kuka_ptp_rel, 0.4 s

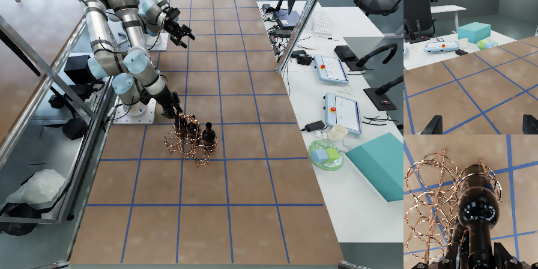R joints 20 -124 136 -118 -70 127, 320 -582 235, 39 -10 -91, 23 97 -1, 43. L joints -137 -98 -131 23 105 -8, 366 -99 289, 79 -45 -43, -50 -87 0, 88. Camera 441 -1060 896, -1 49 -87, 100 0 -1

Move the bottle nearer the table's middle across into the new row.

R: PTP_REL {A1 -1.42, A2 -2.30, A3 -1.58, A4 4.16, A5 0.30, A6 -1.49}
R: GRIP(43.5)
